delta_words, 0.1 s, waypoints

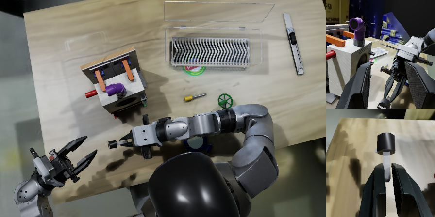R -105 859 54, -91 38 -17, -20 -4 98, 7. L -174 741 37, 76 -8 64, 62 -18 -76, 38. Camera 931, 0 99 17, 100 0 0

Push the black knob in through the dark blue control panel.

R right 6 up 17 near 2 tipaway 1 ccw 2 tipleft 4 close 7 L right 1 down 1 tipleft 1 open 1
